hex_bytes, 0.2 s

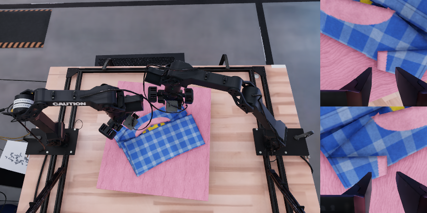R 11 900 419, -12 99 1, -99 -12 0, 27. L -174 896 330, 4 100 4, -58 5 -82, 27. Camera 1043, -2 91 41, 100 3 0

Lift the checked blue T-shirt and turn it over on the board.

7E882380F81C8097ABAD880480080B7DA7CD811ADB
